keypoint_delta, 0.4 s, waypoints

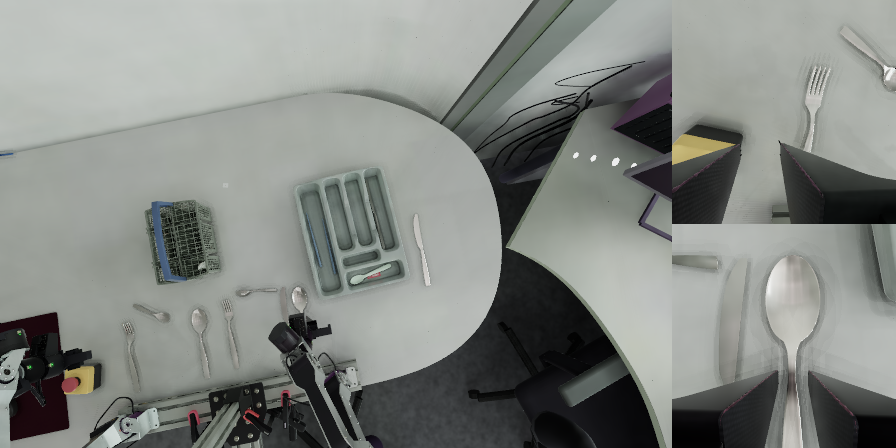R -98 1072 -184, -7 94 34, 98 1 18, 23. L -695 965 -267, 2 100 -8, 96 0 27, 25. Camera 1094, 0 99 10, 100 0 0

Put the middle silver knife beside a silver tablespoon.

R508436504496500498505500499 L500500500504500501495500498
